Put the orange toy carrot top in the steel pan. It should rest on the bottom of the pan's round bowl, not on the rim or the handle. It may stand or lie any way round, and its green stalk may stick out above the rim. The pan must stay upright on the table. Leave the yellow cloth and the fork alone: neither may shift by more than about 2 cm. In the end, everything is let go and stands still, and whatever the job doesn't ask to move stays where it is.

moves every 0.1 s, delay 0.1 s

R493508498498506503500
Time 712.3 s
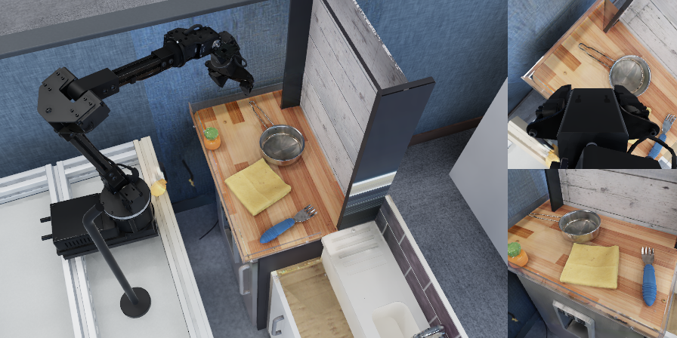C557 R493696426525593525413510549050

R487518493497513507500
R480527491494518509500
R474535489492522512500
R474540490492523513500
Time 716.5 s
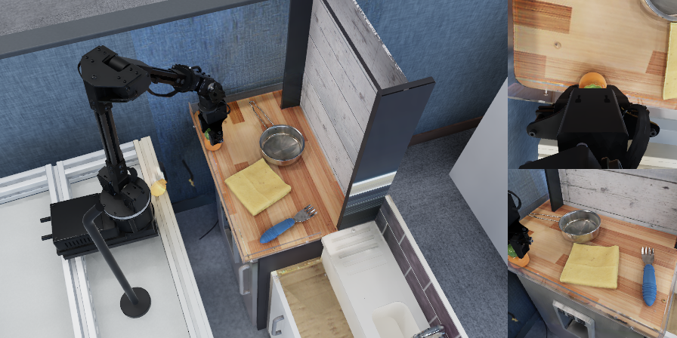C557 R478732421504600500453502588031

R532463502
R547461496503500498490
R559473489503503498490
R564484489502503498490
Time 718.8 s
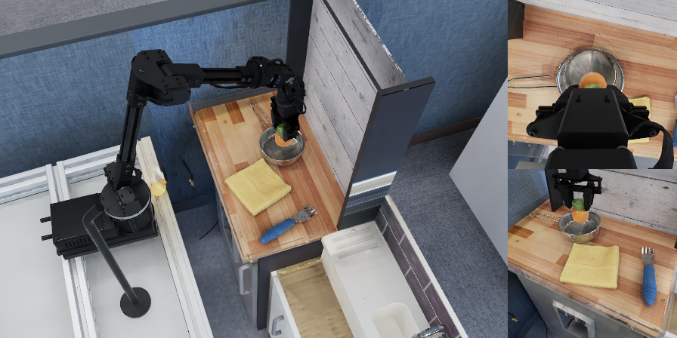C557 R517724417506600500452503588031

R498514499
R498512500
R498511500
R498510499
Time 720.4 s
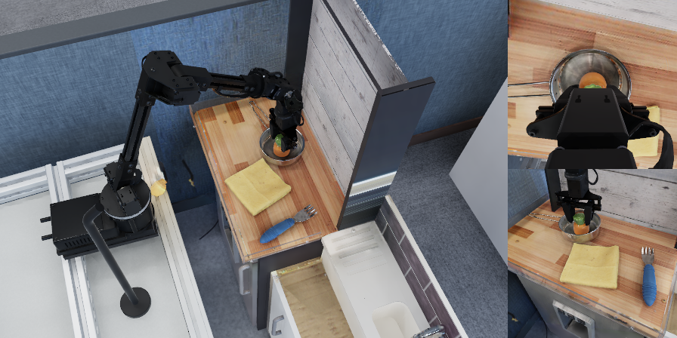C557 R517732417505600500452503588032

R500501500500500501516
hold
hold
hold
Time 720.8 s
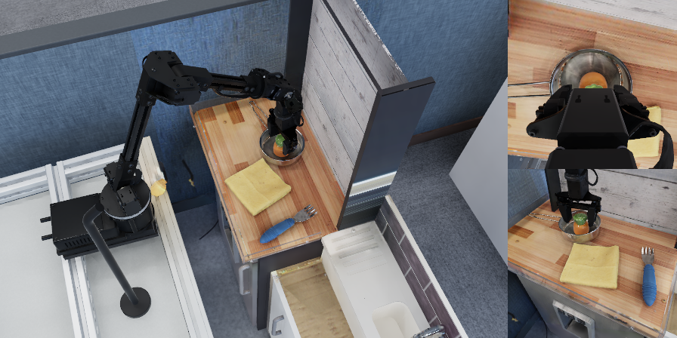C557 R517732417504600500452502588048

hold
R500481500
R500463500
R493450496
R488443493501500497500
R491463495501500497500
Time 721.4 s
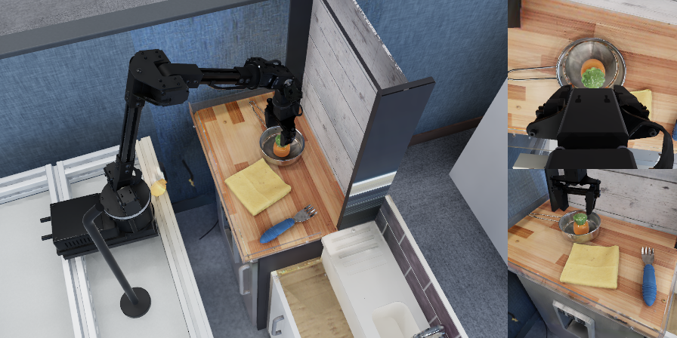C557 R514720415502600498452503588048

R498485498
R500498500
hold
hold
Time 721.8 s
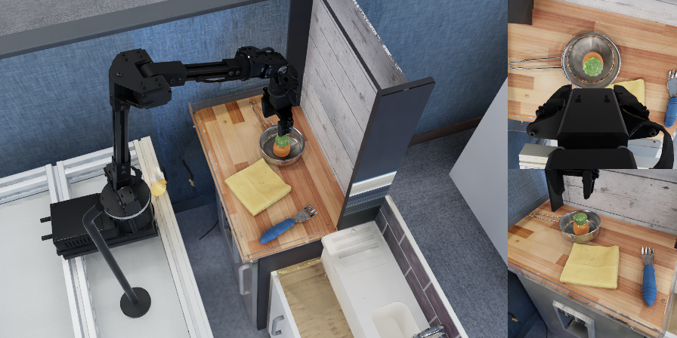C557 R513713415505600500452502588048

hold
hold
hold
hold
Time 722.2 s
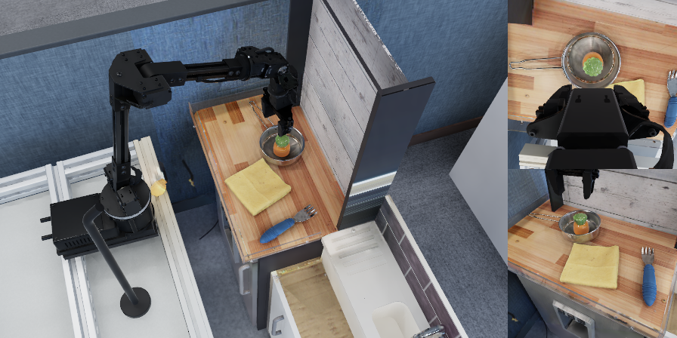C557 R513713415505600500452502588048

hold
hold
hold
hold
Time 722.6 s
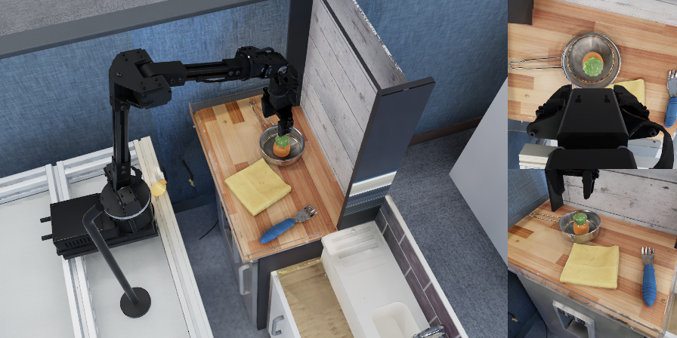C557 R513713415505600500452502588048

hold
hold
hold
hold
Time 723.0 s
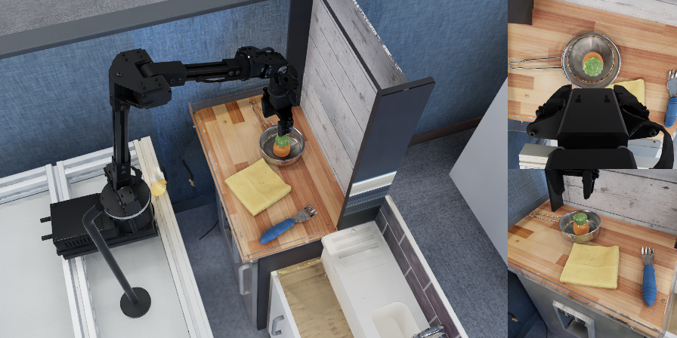C557 R513713415505600500452502588048

done
